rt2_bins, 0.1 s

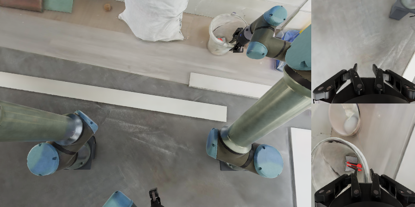R 637 -468 134, 26 2 -97, -96 -4 -26, 44. L -167 -9 251, 0 0 -100, 97 25 0, 56. Camera 79 1 884, 24 0 -97, 1 -100 0

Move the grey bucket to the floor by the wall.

0 128 128 128 128 128 128 91 128 128 128 128 128 128 93
